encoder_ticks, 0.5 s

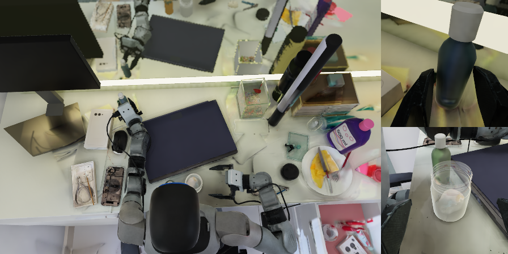R joints 19 -52 -14 -35 40 10 72, 146 -103 98, 8 95 -31, 100 -9 -1, 82. L joints -49 13 -1 40 -21 5 31, 484 228 51, 89 43 -17, 45 -89 10, 35. Camera -11 -30 1036, 36 -1 -93, -3 -100 -1
2259,1457,1892,1652,2499,2166,2870,82,1495,2198,2034,2497,1806,2107,2406,35

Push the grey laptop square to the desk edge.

2259,1457,1892,1652,2499,2166,2870,82,1500,2198,2034,2491,1801,2114,2407,57
